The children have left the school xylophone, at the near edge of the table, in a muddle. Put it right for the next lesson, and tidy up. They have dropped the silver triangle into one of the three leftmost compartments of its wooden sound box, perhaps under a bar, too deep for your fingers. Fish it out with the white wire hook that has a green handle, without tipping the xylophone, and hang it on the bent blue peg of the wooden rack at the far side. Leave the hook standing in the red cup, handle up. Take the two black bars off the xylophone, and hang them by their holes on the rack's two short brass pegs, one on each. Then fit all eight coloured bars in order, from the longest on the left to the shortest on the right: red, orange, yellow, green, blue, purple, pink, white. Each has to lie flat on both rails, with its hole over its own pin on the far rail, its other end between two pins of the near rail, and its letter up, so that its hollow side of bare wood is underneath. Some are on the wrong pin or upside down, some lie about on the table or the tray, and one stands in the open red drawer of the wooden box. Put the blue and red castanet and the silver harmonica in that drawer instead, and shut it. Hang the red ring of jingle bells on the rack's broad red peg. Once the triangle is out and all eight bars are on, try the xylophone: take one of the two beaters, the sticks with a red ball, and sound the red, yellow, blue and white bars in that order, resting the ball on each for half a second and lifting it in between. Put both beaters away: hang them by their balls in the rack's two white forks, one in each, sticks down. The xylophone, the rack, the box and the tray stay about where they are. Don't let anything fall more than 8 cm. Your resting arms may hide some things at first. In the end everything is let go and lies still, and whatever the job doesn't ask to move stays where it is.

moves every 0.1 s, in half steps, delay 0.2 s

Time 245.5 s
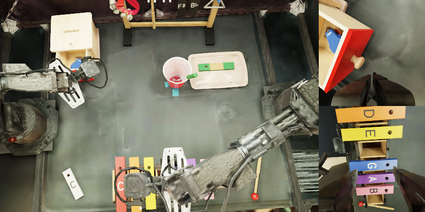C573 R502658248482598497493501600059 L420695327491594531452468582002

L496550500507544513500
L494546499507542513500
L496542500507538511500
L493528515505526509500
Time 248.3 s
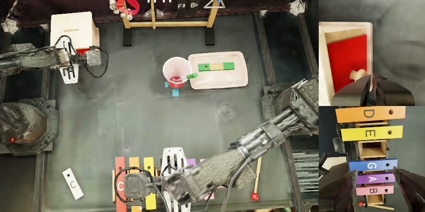C573 R502658248482598497493501600059 L417701355495591541491459591002

L501496508
L501496506
L502498504500500498505
L500498502500500498505
hold
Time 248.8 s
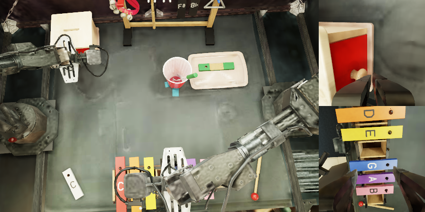C573 R502658248482598497493501600059 L417700356495591541491458590001

hold
hold
R516498526500500498500 L502486482
R529498551 L504474462
R540498572500500496500 L507468446
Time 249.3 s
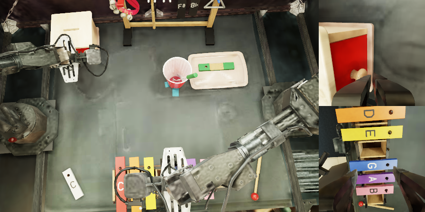C573 R503658249483598498492501600059 L417700356496591541490458590002

R527498559 L506482452
R529500557 L499496470
R534502561 L494506483
R540500570500500498500 L493510487
